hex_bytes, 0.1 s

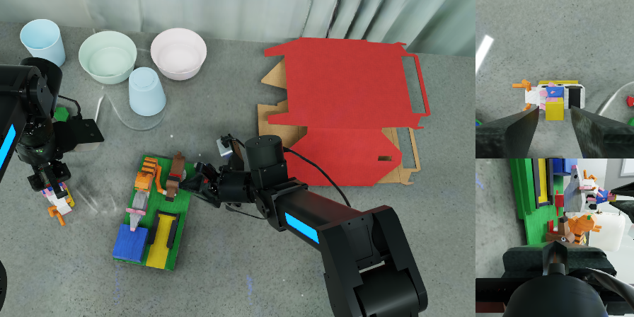R -34 796 290, -86 48 17, -47 -88 11, 0. L -273 741 285, -14 99 -9, -51 1 86, 37. Camera 853, 8 91 40, 100 -8 0

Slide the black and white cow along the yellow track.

800800800800800800FFF8037FB8077F98007F7D45
